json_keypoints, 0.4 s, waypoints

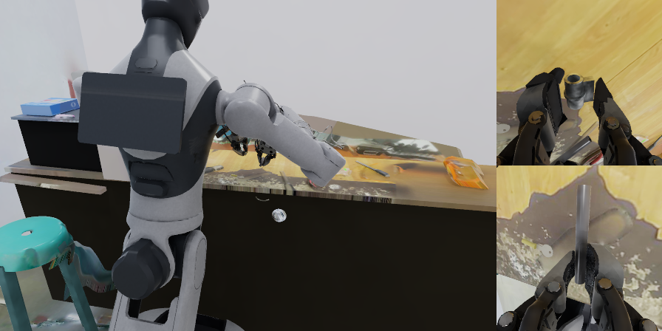R 413 -199 69, 32 35 -88, 8 -94 -34, 10. L 523 -83 71, 33 -12 -94, 80 -49 35, 27. Camera -807 -442 554, 90 23 -37, 24 -97 -1
{"right": {"points": [374.1, -241.4, 174.9, 411.8, -185.2, 74.6, 414.3, -213.5, 64.3]}, "left": {"points": [483.3, -68.9, 183.4, 542.0, -94.7, 79.3, 504.3, -71.7, 63.0]}}

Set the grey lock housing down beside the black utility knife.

{"right": {"points": [383.7, -276.3, 180.2, 405.5, -207.9, 83.5, 411.9, -224.9, 75.0]}, "left": {"points": [463.2, -87.4, 186.9, 519.4, -126.7, 87.9, 507.1, -114.4, 78.1]}}
